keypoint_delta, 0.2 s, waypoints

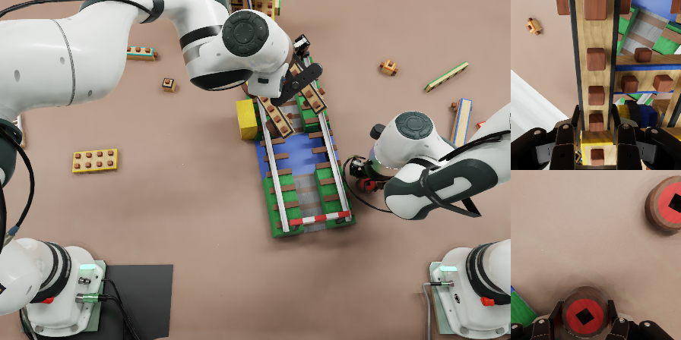R 309 1014 337, 0 100 -2, 89 -1 -47, 52. L 75 758 558, 27 84 46, -78 47 -41, 32. Camera 1035, -1 94 35, 100 1 0

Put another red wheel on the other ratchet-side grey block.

R501448521524498479454501519 L500500500524486512475515487
